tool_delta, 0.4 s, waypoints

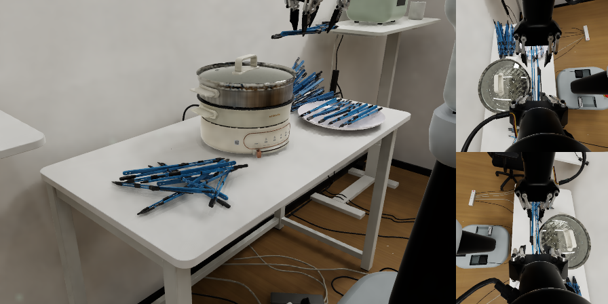R 237 125 1096, -33 93 -13, -73 -16 67, 55. L 176 128 1031, 7 94 33, 74 17 -65, 23. Camera 483, 0 40 92, 100 0 0

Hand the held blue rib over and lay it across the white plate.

R507502501499500499501 L506498494500500500477
